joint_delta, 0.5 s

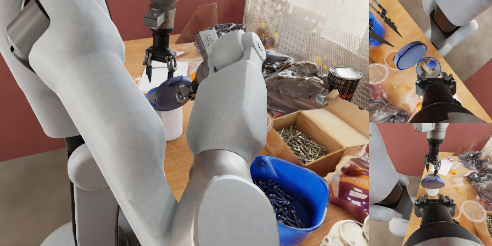R joints -29 29 -19 131 31 -41 -55, 261 -24 232, -7 70 -71, 100 10 0, 41. L joints 101 72 -52 -134 -58 13 35, 237 155 200, -10 1 -100, -78 62 8, 63. Camera 27 -646 653, 28 75 -60, 94 -35 0

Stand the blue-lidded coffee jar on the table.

R500500500500500500500499 L544456482548780232560499
